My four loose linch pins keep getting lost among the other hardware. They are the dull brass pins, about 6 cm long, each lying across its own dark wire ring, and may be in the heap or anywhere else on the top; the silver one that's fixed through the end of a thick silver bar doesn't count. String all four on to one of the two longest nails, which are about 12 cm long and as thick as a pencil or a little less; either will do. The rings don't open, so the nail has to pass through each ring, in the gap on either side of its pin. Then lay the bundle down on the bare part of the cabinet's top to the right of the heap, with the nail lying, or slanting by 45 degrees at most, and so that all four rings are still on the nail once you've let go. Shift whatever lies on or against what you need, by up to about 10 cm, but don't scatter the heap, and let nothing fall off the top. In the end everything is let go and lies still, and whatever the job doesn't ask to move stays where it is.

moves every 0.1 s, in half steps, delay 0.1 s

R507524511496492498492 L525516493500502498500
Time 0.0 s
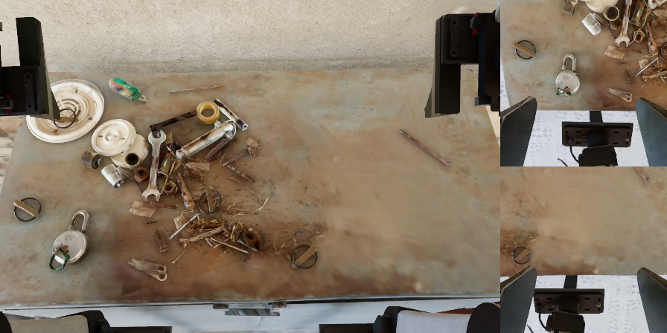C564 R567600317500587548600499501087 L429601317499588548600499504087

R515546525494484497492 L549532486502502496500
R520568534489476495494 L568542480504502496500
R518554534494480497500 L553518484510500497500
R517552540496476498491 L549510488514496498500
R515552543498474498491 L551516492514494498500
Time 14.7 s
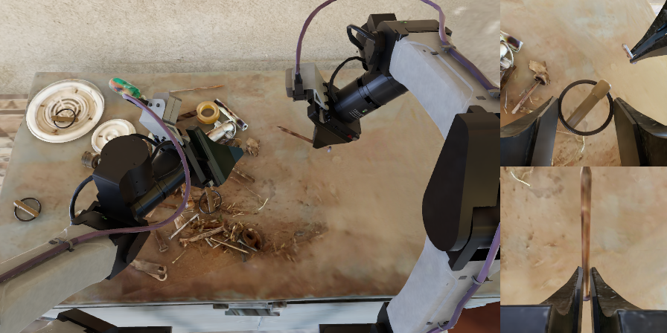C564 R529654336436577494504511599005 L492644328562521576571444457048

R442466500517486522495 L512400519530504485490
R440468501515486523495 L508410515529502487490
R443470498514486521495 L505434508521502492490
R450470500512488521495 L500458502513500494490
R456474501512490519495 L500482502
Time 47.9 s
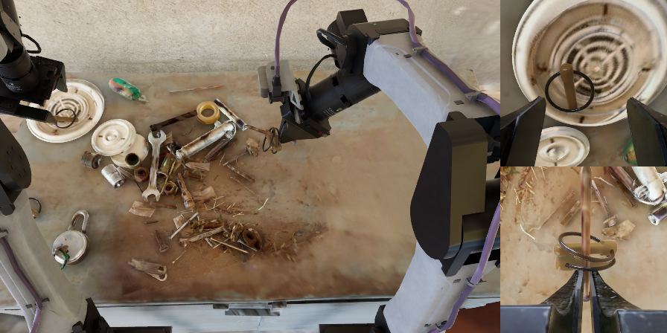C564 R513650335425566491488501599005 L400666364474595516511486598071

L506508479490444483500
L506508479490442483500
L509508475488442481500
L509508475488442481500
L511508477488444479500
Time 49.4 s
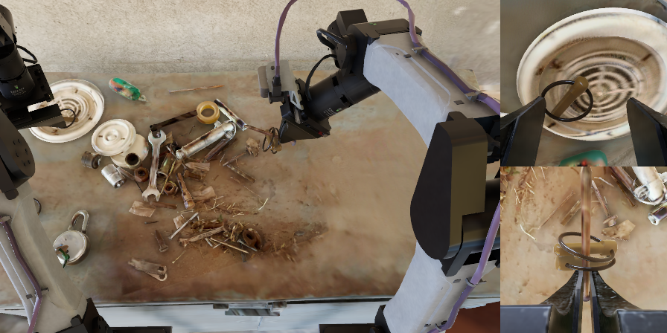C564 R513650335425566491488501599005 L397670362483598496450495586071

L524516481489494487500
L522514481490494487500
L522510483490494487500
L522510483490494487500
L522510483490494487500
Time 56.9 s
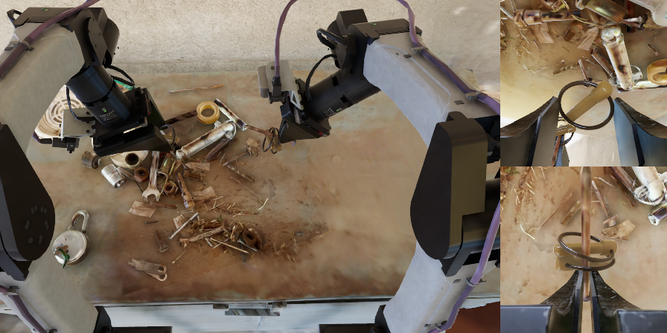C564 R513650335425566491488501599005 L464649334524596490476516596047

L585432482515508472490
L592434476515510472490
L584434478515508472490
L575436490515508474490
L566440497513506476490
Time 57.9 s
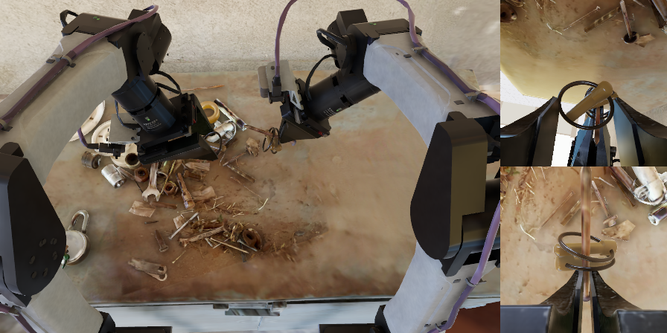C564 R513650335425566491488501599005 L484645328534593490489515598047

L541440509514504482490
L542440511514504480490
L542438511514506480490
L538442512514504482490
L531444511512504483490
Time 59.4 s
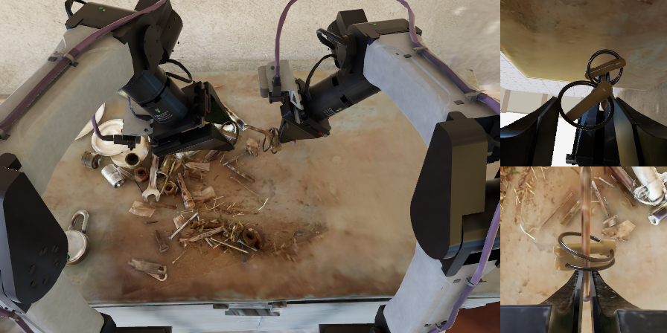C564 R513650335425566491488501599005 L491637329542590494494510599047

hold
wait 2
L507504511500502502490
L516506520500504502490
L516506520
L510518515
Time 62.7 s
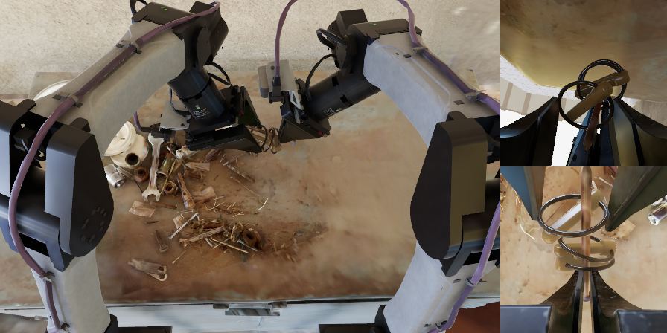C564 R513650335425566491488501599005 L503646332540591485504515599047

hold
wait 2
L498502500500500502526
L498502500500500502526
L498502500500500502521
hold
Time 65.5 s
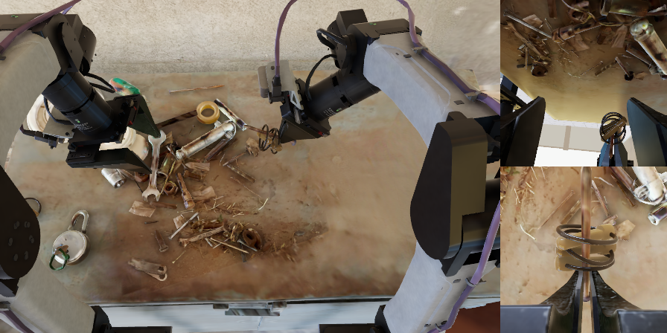C564 R513650335425566491488501599005 L456647326525596490507509599072

L423510476510510515500
L412516470510508517500
L427510474510506515500
L427508474510508515500
L423510476512510517500
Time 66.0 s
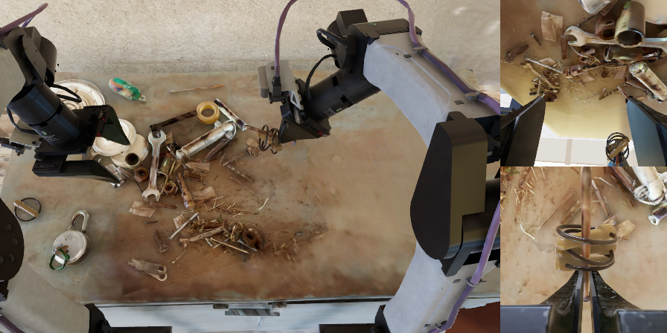C564 R513650335425566491488501599005 L442651323519598493509506599072

L410516472512508517500
L427510474508506515500
L429510478510508517500
L425510478510510517500
L412516472510510519500
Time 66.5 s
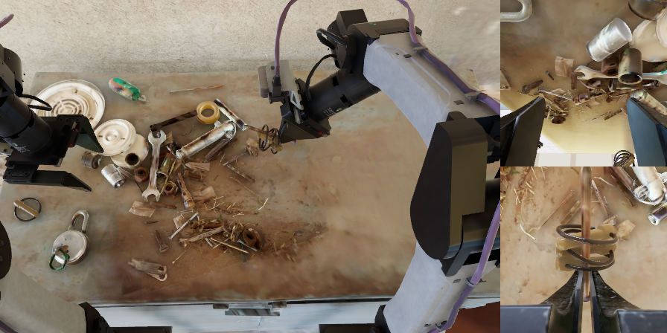C564 R513650335425566491488501599005 L429655321513599497512502599072

L427510474508506517500
L427512476508508517500
L425512476508508517500
L411516474508508519500
L427514474506506515500
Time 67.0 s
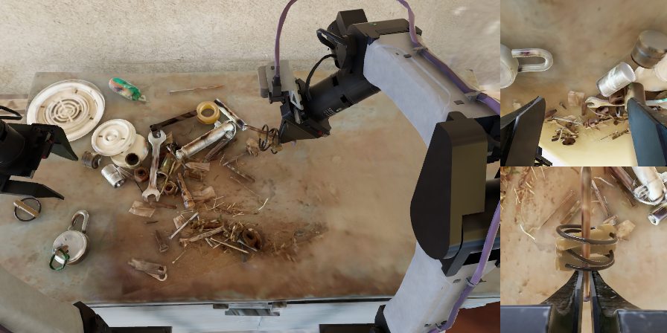C564 R513650335425566491488501599005 L415658319507600501514498599072

L429516476506508517500
L427522476504510516500
L423526474504508516500
L429524476502506514500
L445536478497506510500
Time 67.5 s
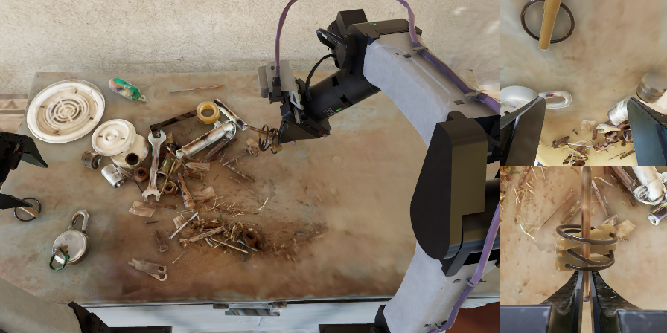C564 R513650335425566491488501599005 L401660316499600507517493598072

L462540482495506507500
L468542481494504505500
L472540481494502503500
L476534481494500503500
L478530482494500503500
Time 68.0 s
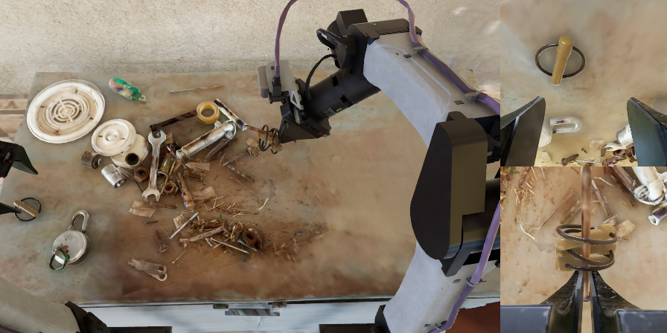C564 R513650335425566491488501599005 L395666316498600507520494598072

L482526482494500503500
L482526482494500503500
L482526482494500503500
L484524482494500503500
L486518481494498503500
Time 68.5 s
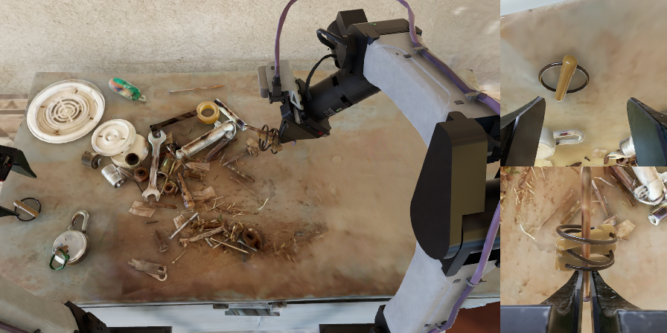C564 R513650335425566491488501599005 L393669316498600506521494598072

L490514481494498503500
L492510483494498503500
L492510483
L492510483
L492510483
L494510485
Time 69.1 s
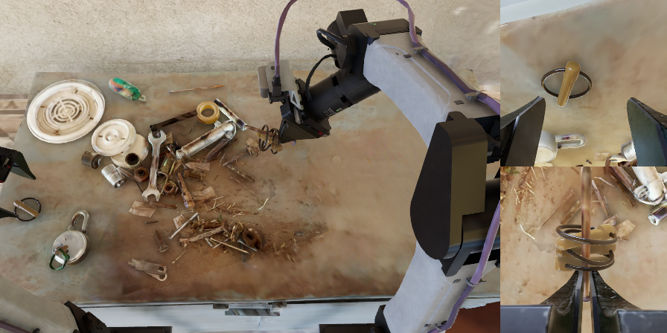C564 R513650335425566491488501599005 L392670315497600506521495598072

L497508488
L501506492
L502502496
hold
hold
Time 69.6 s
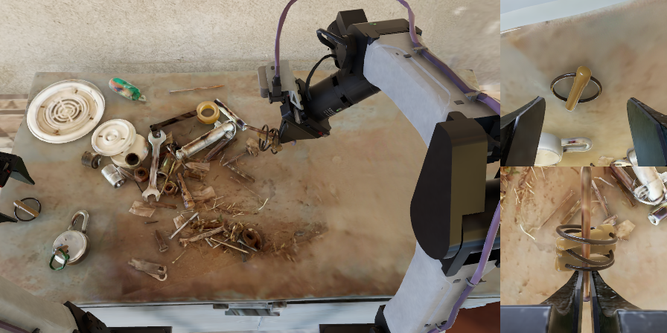C564 R513650335425566491488501599005 L391671313497600504521497598072

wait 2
L498506498500516500500
L497514494498530500500
L497514494498528500500
L501518494496520498500
L504518496496512496500
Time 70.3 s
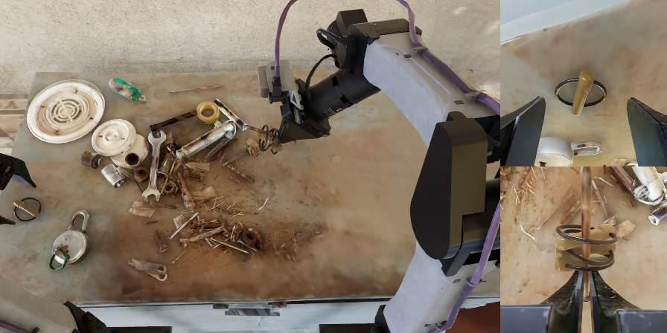C564 R513650335425566491488501599005 L391673312497600503530498595072

L504520496496506496500
L506520495495504494500
L506520495495502494500
L504516498
L504510500
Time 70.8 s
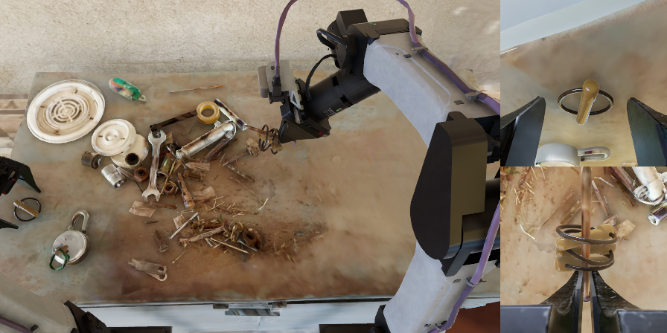C564 R513650335425566491488501599005 L391676311499600501534500594072

L502504500
hold
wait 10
L502502500500500498460
L502502500500500498460
L502502502500500498473
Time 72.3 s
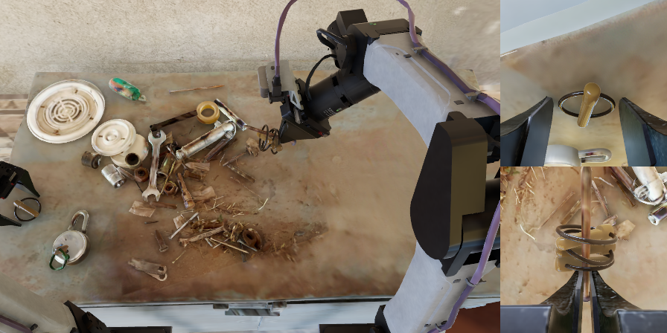C564 R513650335425566491488501599005 L391676311500600500534500594053

L502502502500500500483
L502502502500500500483
L502502502500500500483
L508456503500500498490
L513410505500498496490
L539398508501496492490
L562400513505492487490
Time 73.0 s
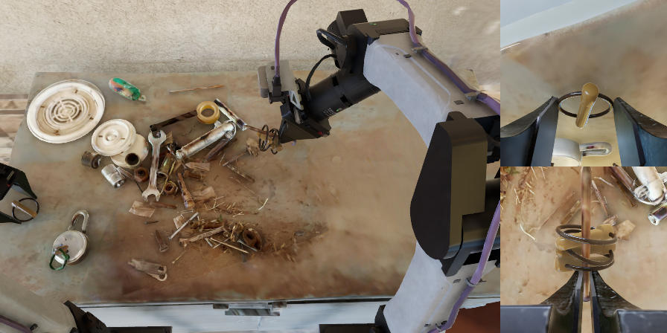C564 R513650335425566491488501599005 L391673311501600499534501594048

L592410510506490483490
L580422509508490485490
L582428511510486483490
L589434508510484481490
L606436510509484477490
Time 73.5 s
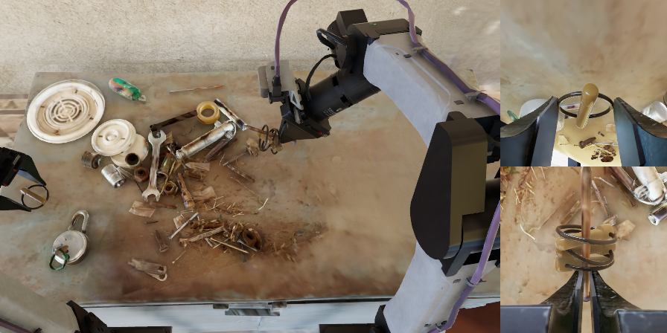C564 R513650335425566491488501599005 L402665314508600500531498595048

L593442506508486481490
L591440508510484479490
L593440508510482479490
L608438508509482475490
L591442506508486479490
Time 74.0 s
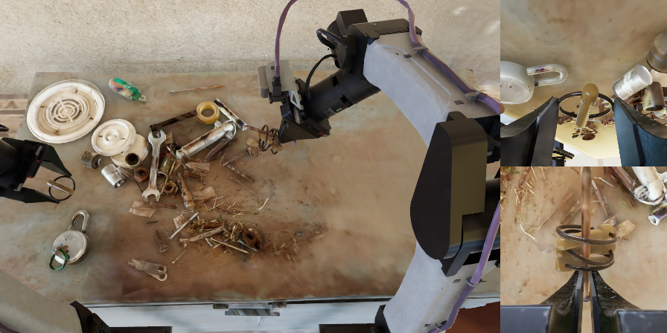C564 R513650335425566491488501599005 L416661316517598503525492596048

L591440506508484479490
L593440506507482477490
L607438506509482475490
L589442504509486477490
L587442506509484477490
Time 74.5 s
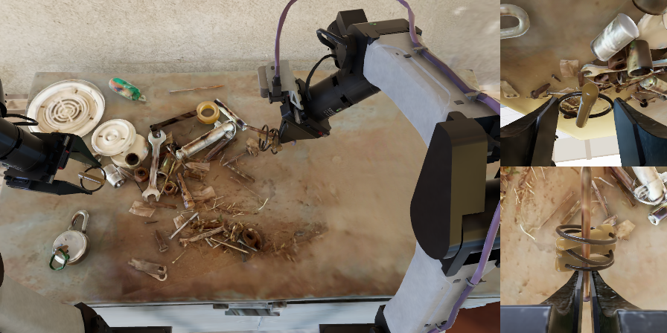C564 R513650335425566491488501599005 L431656319526596507519488597048

L590442510509482475490
L604438511511482473490
L586440513511484477490
L582440517513484476490
L587440520515482476490
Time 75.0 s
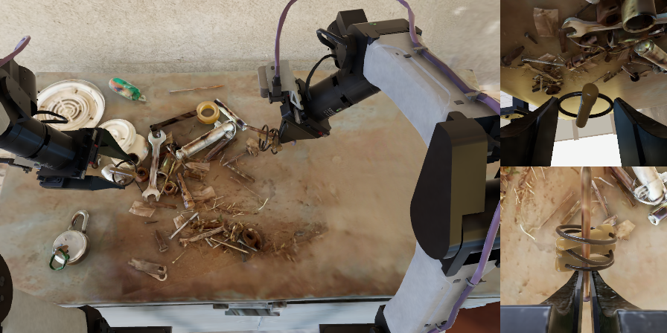C564 R513650335425566491488501599005 L446652319536593509512486598048

L601438521515482474490
L583440519515484476490
L579438521517484476490
L583438523515482474490
L597434521517482472490
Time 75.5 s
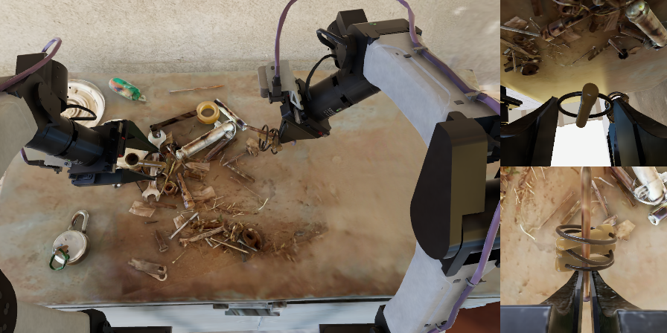C564 R513650335425566491488501599005 L459649322543590513504484599048

L583434521517486474490
L581434521517484472490
L583432525517484472490
L593430524517484470490
L581430521517486472490
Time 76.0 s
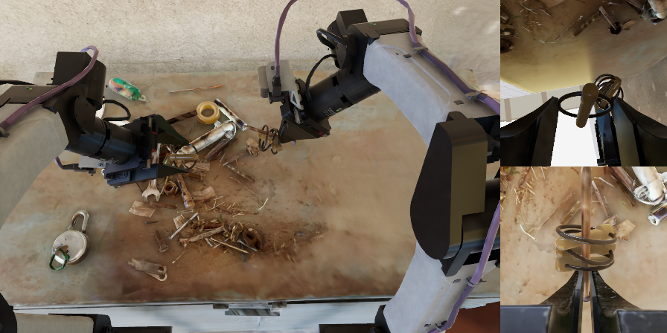C564 R513650335425566491488501599005 L474646324549585518496482598048

L569430520517490474490
L561434519516494478490
L560436517516500480490
L556436514516502480490
L546438517516500482490
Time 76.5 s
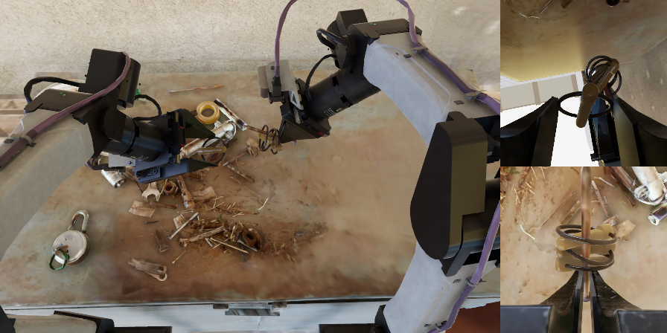C564 R513650335425566491488501599005 L485643325554582521492480598048

L542438517516500482490
L540440518514502482490
L538440518514502484490
L538440518514502484490
L538440520516504484490
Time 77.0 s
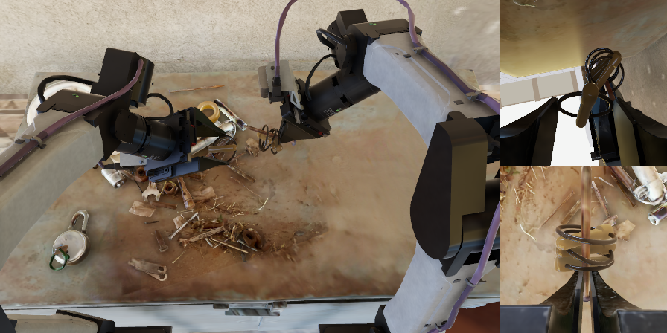C564 R513650335425566491488501599005 L489643326555581521492480598048

L532440521516502484490
L526442519514502484490
L524442517514502484490
L524442515515502486490
L524442515515502486490
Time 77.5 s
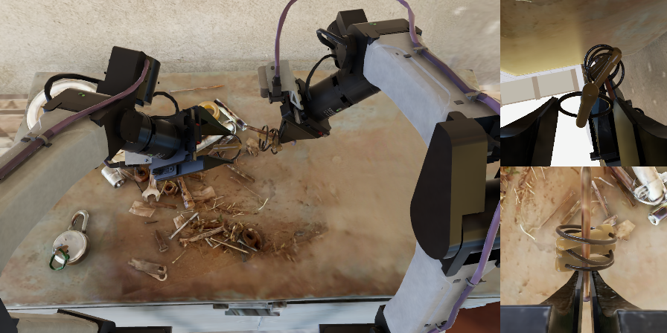C564 R513650335425566491488501599005 L491642326556580521492480598048

L522442516515502486490
L520448514515502486490
L513462507511502491490
L506476499507502493490
L502480498506500497490
